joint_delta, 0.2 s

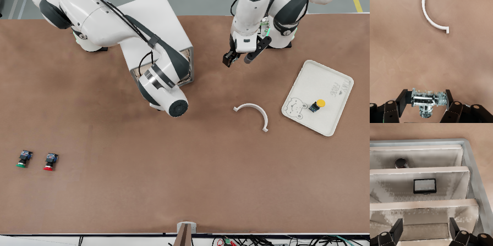R joints 30 47 17 -71 8 66 26, 322 -125 181, -75 -32 -58, 39 -92 1, 74. L joints -33 -16 -13 -141 -7 124 -86, 303 209 246, -4 -2 -100, 72 -69 -1, 61. Camera 867 25 1045, -33 -2 -94, 0 100 -3

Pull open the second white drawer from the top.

R493476502442512526497501 L500500500500500500500459
